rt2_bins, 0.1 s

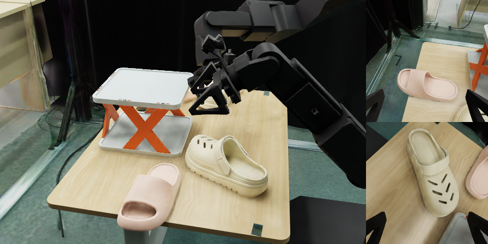R 445 21 169, -26 56 -78, 80 58 15, 99. L 462 276 287, 83 14 -53, 17 -99 0, 99. Camera 321 1030 653, 19 -85 -48, -98 -22 0

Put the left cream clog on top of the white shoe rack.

0 129 138 125 118 118 149 2 128 128 128 128 128 129 3
